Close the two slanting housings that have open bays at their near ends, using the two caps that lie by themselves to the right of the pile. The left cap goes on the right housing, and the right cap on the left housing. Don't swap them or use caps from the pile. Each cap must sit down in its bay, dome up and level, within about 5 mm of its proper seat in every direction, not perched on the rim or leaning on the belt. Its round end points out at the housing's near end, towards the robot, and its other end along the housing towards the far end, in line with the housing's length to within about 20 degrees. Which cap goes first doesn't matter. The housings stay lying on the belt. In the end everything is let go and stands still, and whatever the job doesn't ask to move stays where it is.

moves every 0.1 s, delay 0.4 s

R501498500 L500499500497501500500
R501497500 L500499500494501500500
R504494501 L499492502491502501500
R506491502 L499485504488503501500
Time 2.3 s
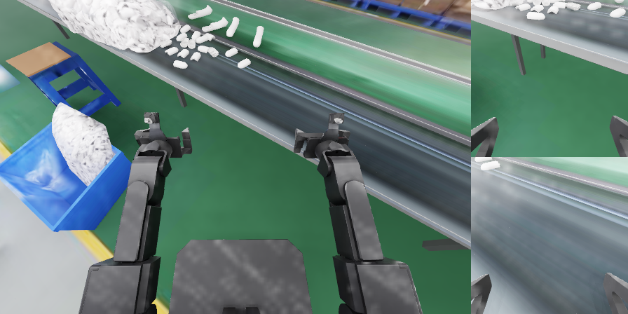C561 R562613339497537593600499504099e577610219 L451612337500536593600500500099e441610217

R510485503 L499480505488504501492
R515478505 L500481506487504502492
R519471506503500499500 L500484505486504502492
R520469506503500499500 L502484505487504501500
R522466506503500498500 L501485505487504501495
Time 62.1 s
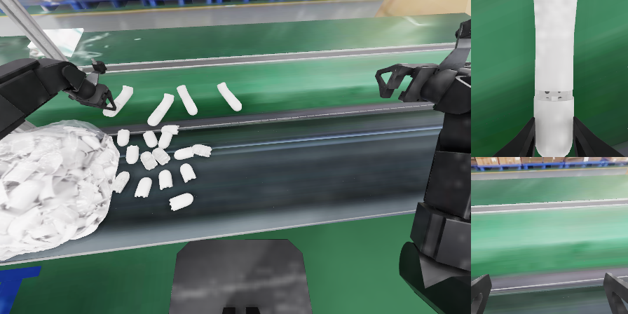C561 R598568347496538593600500504099e606597239 L390618364506596526597500477032e391542280

hold
hold
hold
L499499501500500500534
L499499500500500500534
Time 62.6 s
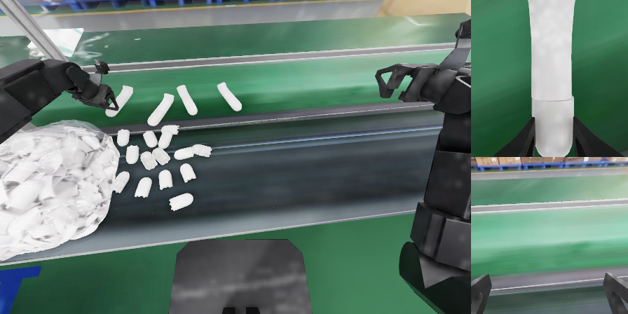C561 R598568347496538593600500504099e606597239 L391619366506596526597500477032e393542282

L500499500501500500523
L500498500501500500505
L501499500
L502500500
hold
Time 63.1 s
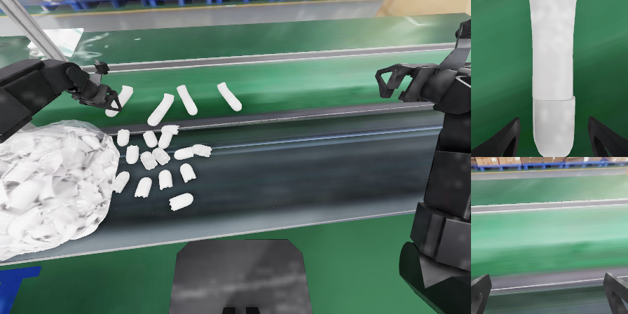C561 R598568347496538593600500504099e606597239 L390619366506596526597500477062e393542282

L501496499
L502493500
L500487500
L498481501
L498472502
L500468503
L503461501
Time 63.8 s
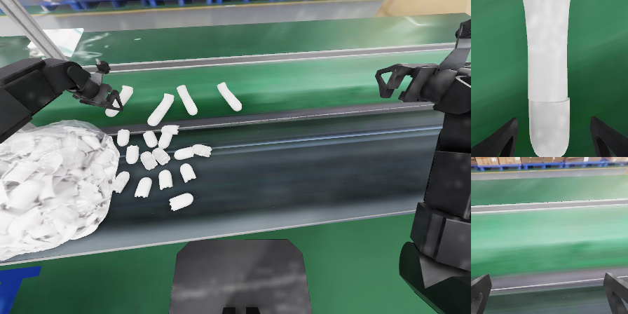C561 R598568347496538593600500504099e606597239 L391619366506596526597501476064e392542282

L504456500
L506459498
L507466499
L507477498
L505484499
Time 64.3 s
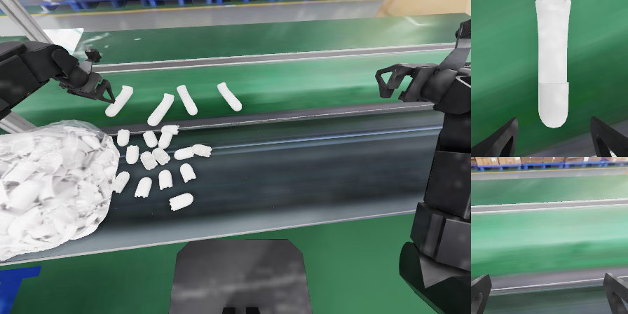C561 R598568347496538593600500504099e606597239 L390607364504597524597502477064e388537278

L502490500
L500493501
L499494502
L500494502
L500494502
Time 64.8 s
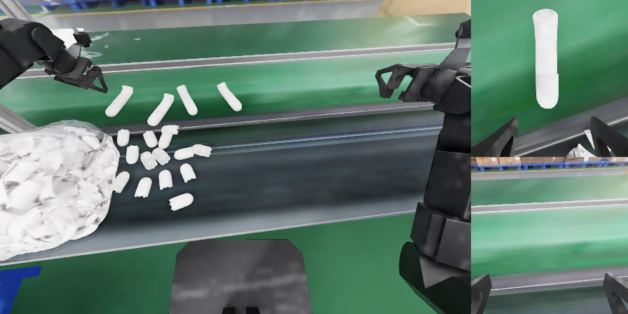C561 R598568347496538593600500504099e606597239 L392596363504597526597502476064e384533274

L499495501
L499496501
L499498500
hold
hold
hold
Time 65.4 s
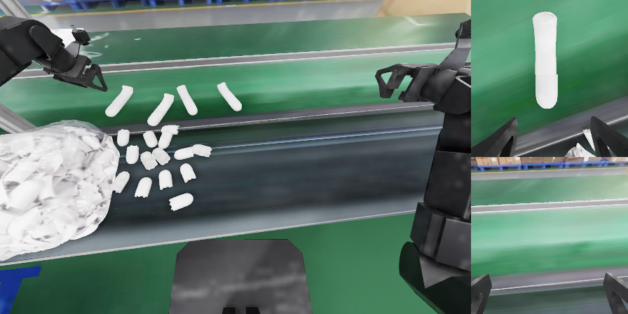C561 R598568347496538593600500504099e606597239 L392595363505596526597501477064e384533274

hold
hold
hold
hold
hold
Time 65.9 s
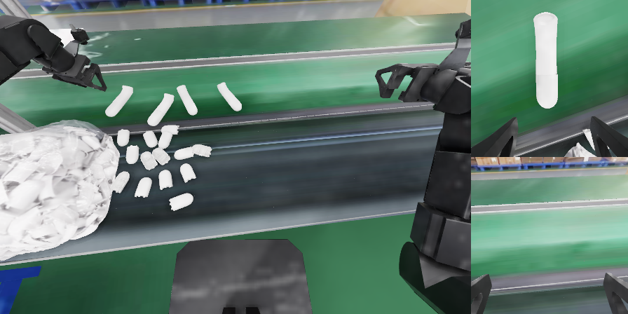C561 R598568347496538593600500504099e606597239 L392595363505596527597501477064e384533274

hold
hold
hold
hold
hold
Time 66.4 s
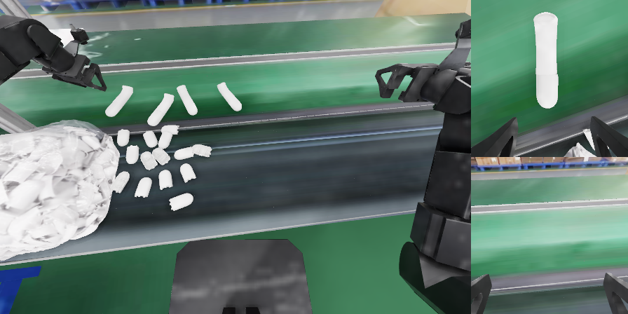C561 R598568347496538593600500504099e606597239 L392595363505596527597501477064e384533274

done
